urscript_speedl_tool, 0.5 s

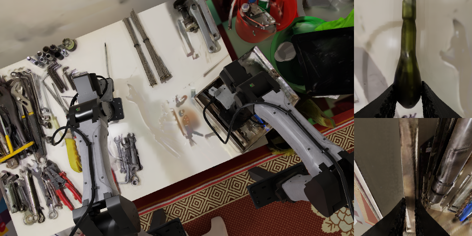R 165 800 40, -12 95 -29, 75 28 60, 14. L -211 838 85, -1 99 14, 99 -1 15, 32. Camera 874, 0 100 7, 100 0 0

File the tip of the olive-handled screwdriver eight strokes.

speedl(in_tool([0.003, 0.004, 0.025, 0.01, 0.00, 0.00]), a=5) # right
rq_move(255) # right
speedl(in_tool([0.000, 0.000, 0.000, 0.00, 0.00, 0.00]), a=5) # left
rq_move(255) # left
